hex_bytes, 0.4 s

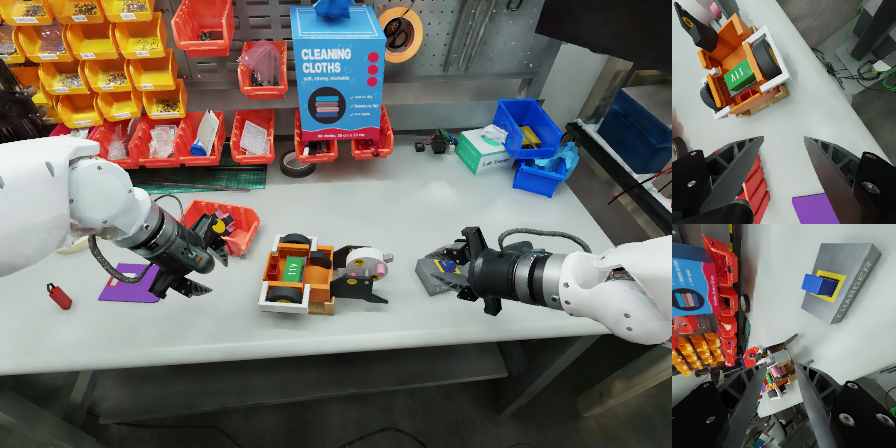R 169 514 384, -58 58 57, 34 81 -47, 32. L -221 546 393, 26 94 22, -47 32 -82, 46. Camera 658, 0 73 69, 100 0 0

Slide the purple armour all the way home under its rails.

8008008008008008009E45FA9047D38F469CB2D73D
